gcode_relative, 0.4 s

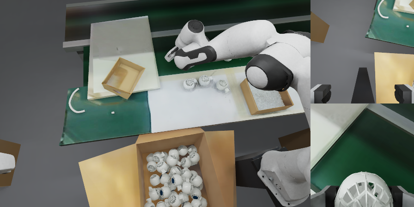R 729 -324 103, 27 7 -96, 35 -94 3, 61. L 325 470 438, 0 1 -100, -2 -100 -1, 78. Camera 152 35 1006, 34 -13 -93, -36 -93 0

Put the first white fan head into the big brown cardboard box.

T1 G91 G1 X-52.3 Y14.1 Z15.8 A-0.6 B1.3 C4.0 S53.1
